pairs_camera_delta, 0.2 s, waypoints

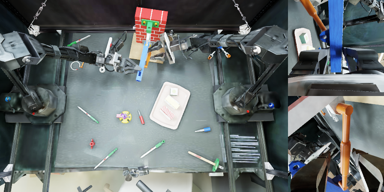R 25 -201 837, -91 16 39, 40 65 65, 31. L -20 -115 764, 98 20 -1, 2 -16 -99, 22. Camera 877, 1 -23 -97

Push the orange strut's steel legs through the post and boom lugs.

R: position x=+12 y=+0 z=-3 rotation rx=-0.3 ry=+0.5 rz=+0.0 grip=+1 | L: rotation rx=+0.1 ry=+0.0 rz=+0.0 grip=-22
